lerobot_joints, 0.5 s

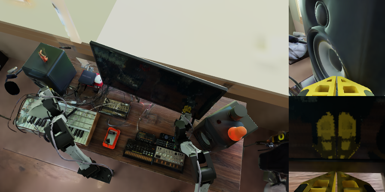R joints 28 122 59 34 31 14, 493 -139 47, 90 -9 -42, -9 -100 2, 0. L joints 52 124 66 51 6 -1, 375 762 144, 69 72 -10, 72 -69 2, 0. Camera 45 42 1258, 39 9 -92, 28 -96 2
{"right_j1.pos": 28.1, "right_j2.pos": 122.1, "right_j3.pos": 59.3, "right_j4.pos": 33.6, "right_j5.pos": 30.8, "right_j6.pos": 14.4, "right_grip.pos": 0, "left_j1.pos": 51.6, "left_j2.pos": 123.6, "left_j3.pos": 66.4, "left_j4.pos": 51.1, "left_j5.pos": 5.7, "left_j6.pos": -0.9, "left_grip.pos": 0}

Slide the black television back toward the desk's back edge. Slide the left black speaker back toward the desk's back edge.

{"right_j1.pos": 22.3, "right_j2.pos": 128.4, "right_j3.pos": 70.4, "right_j4.pos": 32.3, "right_j5.pos": 21.2, "right_j6.pos": 9.1, "right_grip.pos": 0, "left_j1.pos": 49.2, "left_j2.pos": 122.6, "left_j3.pos": 66.8, "left_j4.pos": 52.4, "left_j5.pos": 5.7, "left_j6.pos": -2.1, "left_grip.pos": 0}
